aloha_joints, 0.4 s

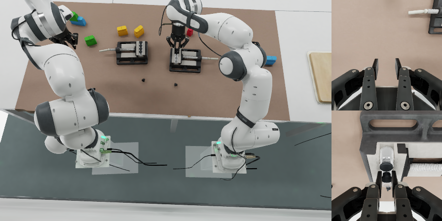R joints 5 44 31 -71 -5 87 35, 526 -75 77, -48 1 -88, -1 -100 0, 18. L joints 54 -35 -40 -132 -23 103 24, 417 475 244, 0 0 -100, 8 -100 0, 35. Camera -206 -27 1177, 31 0 -95, 4 -100 1
[0.950, -0.617, -0.706, -2.297, -0.404, 1.802, 0.420, 0.39, 0.091, 0.771, 0.534, -1.244, -0.090, 1.517, 0.612, 0.20]

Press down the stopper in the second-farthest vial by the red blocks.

[0.950, -0.617, -0.706, -2.297, -0.404, 1.802, 0.420, 0.39, 0.093, 0.766, 0.536, -1.235, -0.087, 1.503, 0.616, 0.35]
